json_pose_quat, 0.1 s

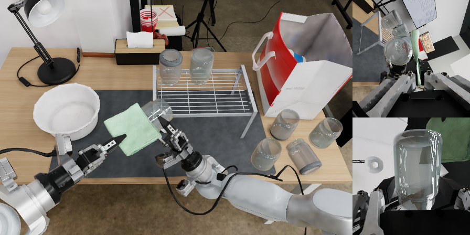R 567 32 281, 37 60 71, -55 -48 69, 74. L 475 99 331, 69 -71 -15, -17 -36 92, 6. Camera 153 14 857, 58 -6 -81, -5 -100 4
{"right": {"position": [0.567, 0.032, 0.281], "rotation": [0.347, 0.063, 0.376, 0.857], "gripper": 0.074}, "left": {"position": [0.475, 0.099, 0.331], "rotation": [0.546, 0.743, 0.147, 0.358], "gripper": 0.006}}

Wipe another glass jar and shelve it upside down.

{"right": {"position": [0.566, 0.029, 0.283], "rotation": [0.351, 0.058, 0.365, 0.861], "gripper": 0.034}, "left": {"position": [0.476, 0.102, 0.327], "rotation": [0.550, 0.742, 0.162, 0.348], "gripper": 0.000}}
